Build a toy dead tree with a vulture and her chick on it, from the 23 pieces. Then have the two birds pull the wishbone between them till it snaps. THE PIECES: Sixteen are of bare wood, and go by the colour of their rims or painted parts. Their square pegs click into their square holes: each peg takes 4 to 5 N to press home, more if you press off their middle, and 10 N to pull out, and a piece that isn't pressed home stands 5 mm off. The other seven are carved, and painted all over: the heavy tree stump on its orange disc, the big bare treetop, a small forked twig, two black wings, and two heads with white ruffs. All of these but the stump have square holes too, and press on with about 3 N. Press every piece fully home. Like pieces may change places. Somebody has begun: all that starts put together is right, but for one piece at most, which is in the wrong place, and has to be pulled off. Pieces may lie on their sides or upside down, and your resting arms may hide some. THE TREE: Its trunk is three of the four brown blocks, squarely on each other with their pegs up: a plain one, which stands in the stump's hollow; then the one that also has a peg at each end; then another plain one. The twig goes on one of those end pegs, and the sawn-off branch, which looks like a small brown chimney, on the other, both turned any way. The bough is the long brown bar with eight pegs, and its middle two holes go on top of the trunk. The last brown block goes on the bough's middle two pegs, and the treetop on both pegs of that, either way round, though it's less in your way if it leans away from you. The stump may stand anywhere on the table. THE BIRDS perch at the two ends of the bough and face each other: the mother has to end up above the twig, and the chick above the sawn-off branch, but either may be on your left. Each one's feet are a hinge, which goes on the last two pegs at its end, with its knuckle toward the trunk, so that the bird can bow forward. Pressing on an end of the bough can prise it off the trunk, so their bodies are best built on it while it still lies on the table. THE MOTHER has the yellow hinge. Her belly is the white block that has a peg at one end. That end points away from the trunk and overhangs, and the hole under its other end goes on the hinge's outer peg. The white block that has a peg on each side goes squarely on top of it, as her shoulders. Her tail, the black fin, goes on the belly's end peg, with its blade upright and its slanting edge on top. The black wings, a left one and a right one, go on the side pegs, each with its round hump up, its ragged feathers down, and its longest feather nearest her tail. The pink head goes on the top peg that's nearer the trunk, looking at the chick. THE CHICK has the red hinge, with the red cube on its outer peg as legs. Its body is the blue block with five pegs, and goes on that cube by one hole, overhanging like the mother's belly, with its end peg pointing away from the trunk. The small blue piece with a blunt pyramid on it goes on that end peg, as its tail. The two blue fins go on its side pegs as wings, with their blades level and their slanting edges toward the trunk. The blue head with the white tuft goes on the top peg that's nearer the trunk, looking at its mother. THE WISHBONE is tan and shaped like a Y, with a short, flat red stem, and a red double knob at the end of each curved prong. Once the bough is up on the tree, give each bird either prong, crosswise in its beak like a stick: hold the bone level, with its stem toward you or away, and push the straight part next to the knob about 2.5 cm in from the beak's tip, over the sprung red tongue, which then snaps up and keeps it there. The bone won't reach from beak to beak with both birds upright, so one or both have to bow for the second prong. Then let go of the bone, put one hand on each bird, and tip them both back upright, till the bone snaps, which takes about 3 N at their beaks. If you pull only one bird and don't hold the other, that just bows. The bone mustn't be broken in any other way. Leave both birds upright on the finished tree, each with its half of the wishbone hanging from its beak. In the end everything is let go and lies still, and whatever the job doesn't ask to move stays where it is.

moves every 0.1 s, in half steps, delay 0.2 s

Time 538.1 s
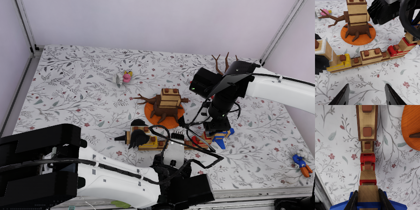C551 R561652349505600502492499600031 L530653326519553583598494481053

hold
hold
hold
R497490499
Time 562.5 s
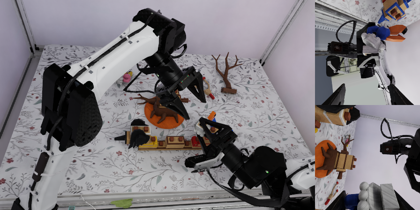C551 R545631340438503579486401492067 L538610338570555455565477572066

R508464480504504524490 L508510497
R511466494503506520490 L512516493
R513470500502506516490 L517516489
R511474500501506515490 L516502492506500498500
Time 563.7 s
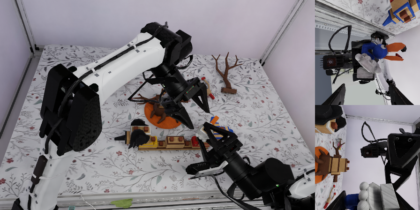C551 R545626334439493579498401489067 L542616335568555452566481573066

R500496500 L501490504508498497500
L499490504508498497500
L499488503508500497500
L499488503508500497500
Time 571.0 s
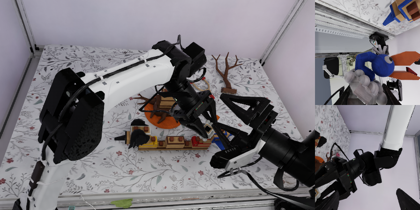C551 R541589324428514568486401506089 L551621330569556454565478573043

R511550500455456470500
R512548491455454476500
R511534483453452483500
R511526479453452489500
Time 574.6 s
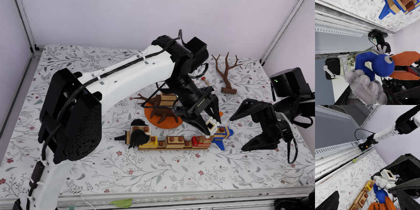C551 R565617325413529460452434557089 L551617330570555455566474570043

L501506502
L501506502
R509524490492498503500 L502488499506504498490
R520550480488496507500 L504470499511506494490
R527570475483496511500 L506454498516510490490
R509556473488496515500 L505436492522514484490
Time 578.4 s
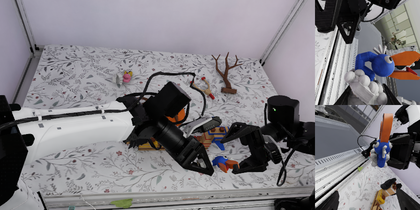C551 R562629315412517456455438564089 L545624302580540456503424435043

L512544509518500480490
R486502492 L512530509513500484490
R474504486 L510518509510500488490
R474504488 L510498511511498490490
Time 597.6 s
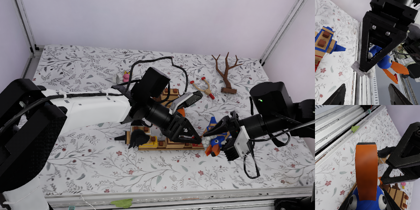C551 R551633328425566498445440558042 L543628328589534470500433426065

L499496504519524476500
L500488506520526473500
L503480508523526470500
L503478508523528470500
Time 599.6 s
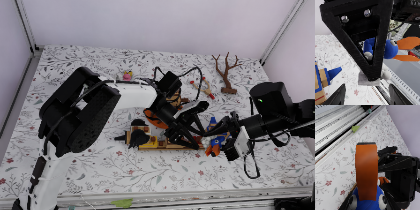C551 R551633328425567498445440558042 L549636329579519441446476419065

L508474480493504494500
L510466479497504492500
L509468478495504493500
L505470479496504495500
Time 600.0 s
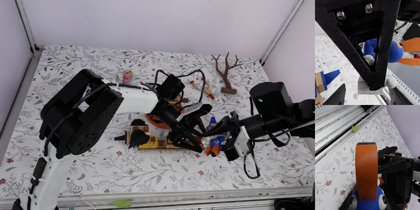C551 R551633328425567498445440558042 L552637328579517441446475420065

L503468486498504494500
L498468490498502494500
L495470493
L493472492
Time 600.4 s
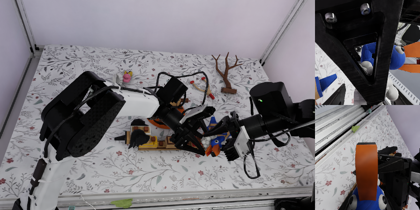C551 R551633328425567498445440558042 L553637326579516440445475420065

L493472492
L493474492
L493482494
L496494495
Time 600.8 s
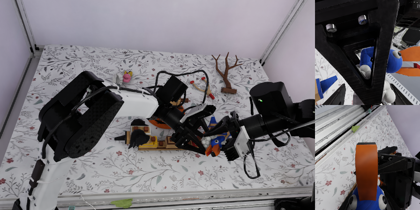C551 R551633328425567498445440558042 L553635326579516441445476420065

L497504497
L497506499
L498506501
L500504500
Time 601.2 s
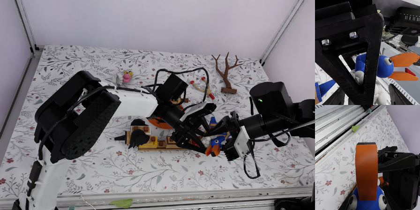C551 R551633328425567498445440559042 L553633325579514440444476421065

L501506502
L501506502
L501506502
L501506502
L501506502
L501506502
L501504502500500500466
L501504502500500500466
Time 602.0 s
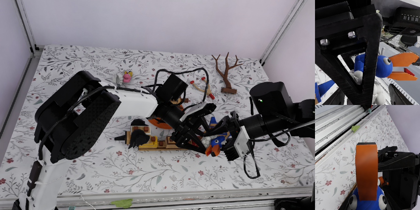C551 R551633328425567498445440559042 L553633325579514440444476421065

L501504502500500500478
L500504500498500501489
L500504500498500501489
L500504500498500501489
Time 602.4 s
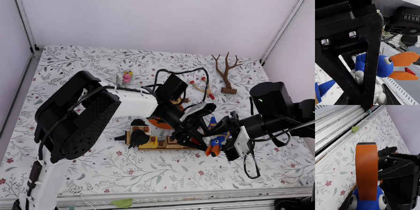C551 R551633328425566498445440559042 L553633325579514440444476421043

L500504500
hold
hold
hold
hold
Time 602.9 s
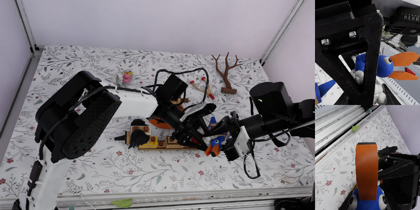C551 R551633328425567498445440559042 L553633325579514440443476421043

hold
hold
R498500501502500499524
R498500501502500499524
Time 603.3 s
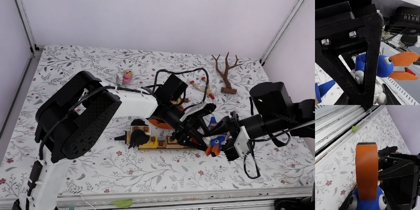C551 R551633328426567498445440559042 L553633325579513440443476421043

R498498501500500500519
R499498496
R498498494 L495494504
R499498496 L489494506506500498490
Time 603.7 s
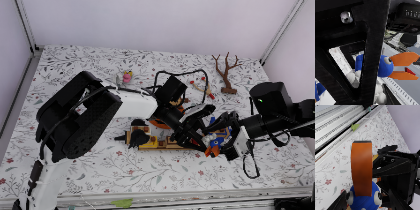C551 R551633329426567499445440559064 L553634325578514440444474421043

R499498496 L481500507508502497490
R499498496 L476502509511504496490
R499498496 L470502511514506491490
R499498496 L463502509515508488490
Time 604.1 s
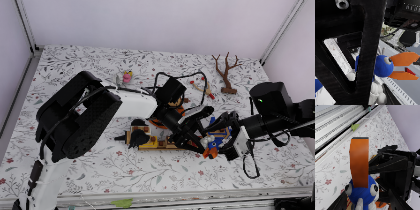C551 R551633329426567499445440559064 L551636324578515439444472422043

R499498496 L458498501512508487490
R499498496 L454492496510510486490
R499498496 L450474491510508486490
L449462489507508485490
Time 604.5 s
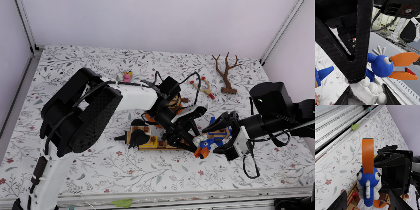C551 R551633329426567499445440559064 L546638326577517438442477422043

L439442480505504496490
L433426475504500505490
L447432477503500508490
L456434478506494515490
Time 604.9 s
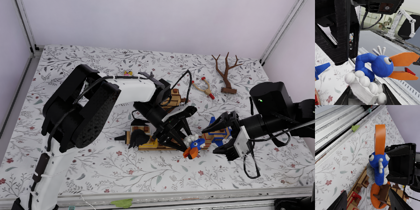C551 R551633328426567499445440559064 L539637325575517437440479423043

L465446479506490523490
L473460484505482532490
L483464495506476534490
L490466508505470530490
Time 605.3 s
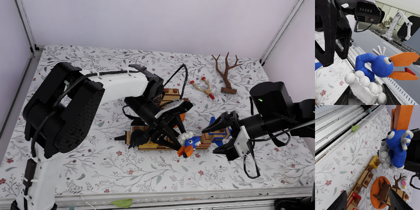C551 R551633328425567498445440559064 L533629321575522438444474422043

L497470516501466527490
L499474520501466521490
L502474523502470516490
R509492501 L503478520505478509490
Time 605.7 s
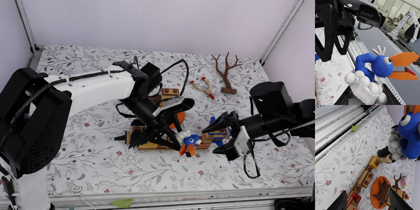C551 R551633328425567498445440559064 L530625320578533448458465416043

R518484504 L504482518506486504490
R531464504501498502500 L504490511507492502490
R544446505502496506500 L503490508508494499490
R530430502502488516500 L500490506510496498490
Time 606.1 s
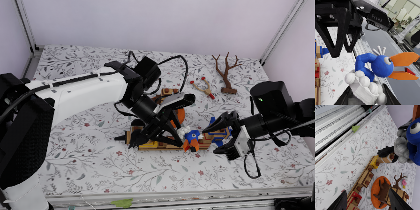C551 R552632328426567498445441559064 L530623322581537454469461413043

R512424498501480525500 L500488506511498496490
R490432495501474532500 L500484506511498496490
R479440495502472533500 L501486504509500497490
R471446496504470535500 L501492502
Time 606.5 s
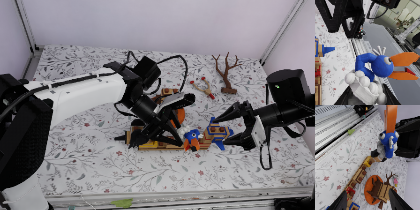C551 R555622330420560496448436557064 L530623322581538456471462412043

R466444500507472536500
R460460500507476530500
R458474496506482523500
R455492493506488515500
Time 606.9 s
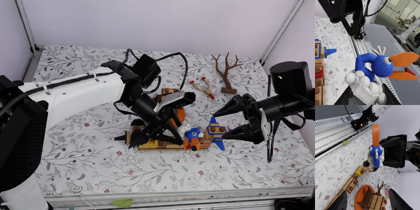C551 R552615330414549486452429551064 L530622323582539458471464411043

R452502490504492511500
R463502492503496508500
R464504496
R470506500
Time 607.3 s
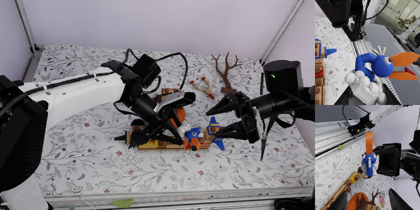C551 R546614329412543481453425546064 L530622323582539458471464411043

R469510503
R476510504
R479510508
R479508508503506501500
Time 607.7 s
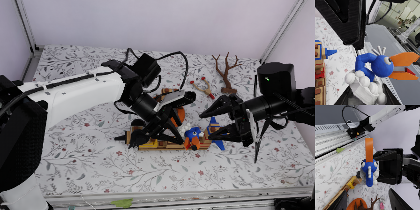C551 R542615327412542479454424545064 L530621323582539458470466411043

R477510508503506501500
R477514506502506499500
R477512506502506499500
R482508509500506500500
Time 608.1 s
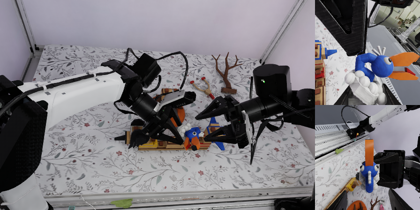C551 R540616327411541479454424545064 L530622323582539458470465411043

R486504509501506502500
R491500512503508501500
R493498511503506501500
R493500509502506499500
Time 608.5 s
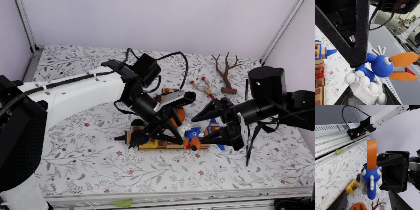C551 R538617326412542479453424545064 L530622323582539458470465411043

R495500508502506499500
R494500507
R496502506
R497502503
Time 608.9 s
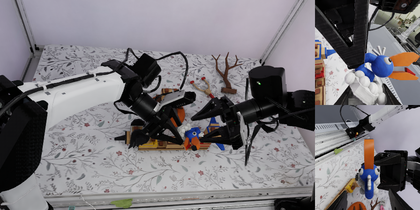C551 R537617327411542480454424545064 L530622323582539458470465411043

hold
hold
hold
hold
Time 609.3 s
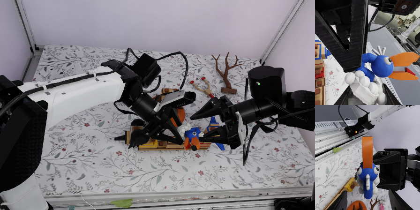C551 R537617327411542482454424546064 L530622323582539458470465411043

R485506495
R476512492499498503500
R475514494
R475512494
R478508497
R481506501
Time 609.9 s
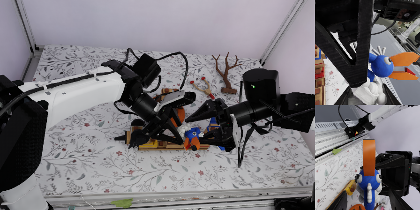C551 R534619326411542481454424546064 L530622323582539458471465411043

R481506501
R484502502
R483500500
R483502500
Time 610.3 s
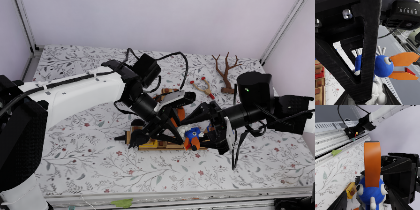C551 R531621325411542480454424546064 L530622323582539458471465411043

R485502499
R490500502
R494498502
R499496503
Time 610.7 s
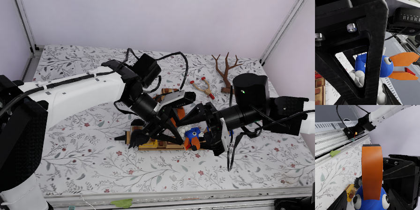C551 R529622325411542481454424546064 L530622323582539458471465411043

R499496503
hold
hold
R501498502500500500465
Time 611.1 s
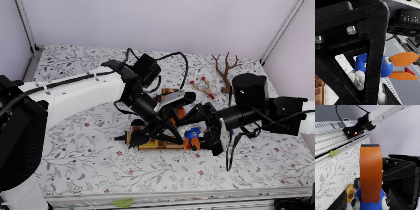C551 R528622325411541481455424546064 L530622323582539458471465411043

R500498500500500500465
R500498500500500500478
R502500499500500500489
R502500499500500500489
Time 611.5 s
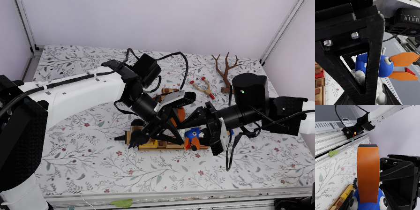C551 R528621325411541481455423546042 L530622323582539458470465411043

R502500499500500500489
L500500500499500498524
L500500500499500498524
L500500500499500498519
hold
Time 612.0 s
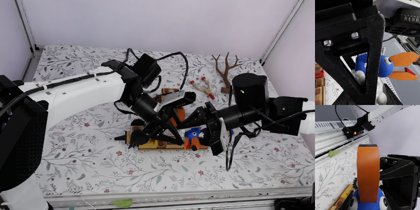C551 R528621325411541481455423546042 L530622323582539458470465411056

L491498505
L481496513498500501500
L465488519
L450480527
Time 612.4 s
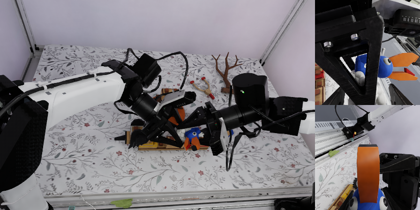C551 R528621325411541481455423546042 L530621323582538457470465411066

L438468523
L433460516
R502504506496504495490 L442460504494504502500
R503506514495506491490 L451464494492504503500
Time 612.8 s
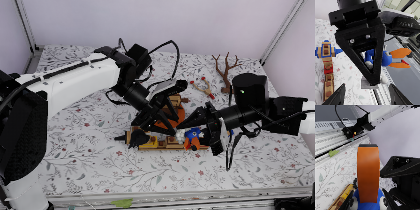C551 R528621325411541481455423546042 L524617330583538460472467410066

R506512523488512485490 L466480483491504503500
R507514531484518480490 L480490482491504503500
R512522545480526473490 L487498483491504503500
R517534551475532467490 L491500488492502503500
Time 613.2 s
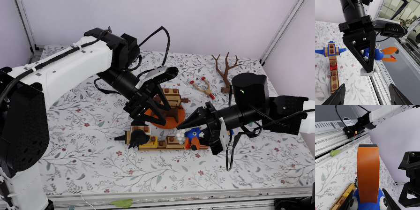C551 R529622326412543482454426548042 L518612332583539460471468410066

R524542555473534461490 L493500492
R528544554472536457490 L495500493
R536544551472538457490 L496500495
R541544547472538457490 L497500497
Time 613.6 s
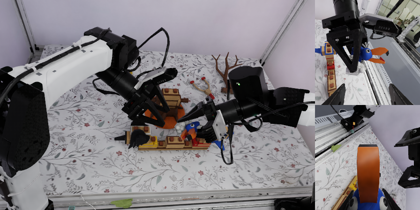C551 R530623332416553489452437561042 L518612330582539458470466411066

R548544544471538455490
R552542543471538455490
R555540540471540455490
R562540535471540455490
